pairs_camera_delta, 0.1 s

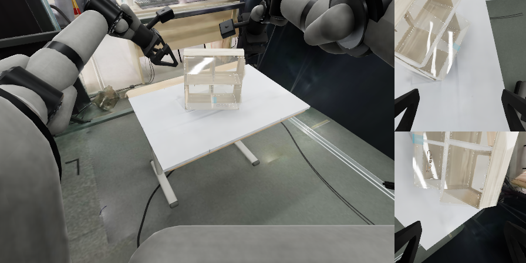R 167 -301 680, -10 19 98, -15 -97 17, 88. L -89 -244 641, 65 29 70, 39 67 -64, 88. Base. Camera 618, 0 -69 -72

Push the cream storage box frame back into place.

R: rotation rx=-0.1 ry=+0.0 rz=+0.0 grip=+2 | L: rotation rx=+0.1 ry=+0.0 rz=+0.0 grip=+1 | base forward=-7 left=-4 turn_left=+0.0
